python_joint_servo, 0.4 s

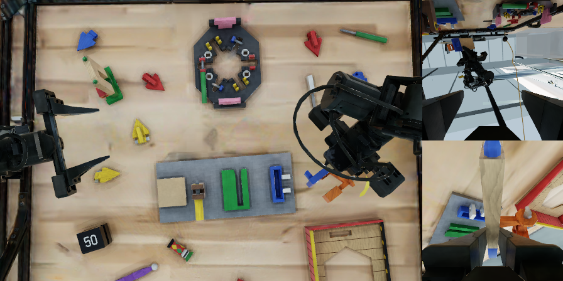R joints -20 75 49 -54 -32 -52, -5 -208 125, -46 31 -83, -77 -60 20, 12. L joints 10 6 1 0 -2 4, 51 218 184, 22 -97 -8, 98 21 7, 80. Camera 3 -4 870, 5 3 -100, 0 -100 -3
right.servo_j([-0.354, 1.315, 0.854, -0.948, -0.564, -0.913])
right.gripper.move(0.012)
left.servo_j([0.177, 0.103, 0.015, 0.000, -0.043, 0.070])
left.gripper.move(0.080)

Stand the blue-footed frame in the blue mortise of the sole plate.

right.servo_j([-0.350, 1.541, 1.024, -1.080, -0.647, -0.497])
right.gripper.move(0.000)
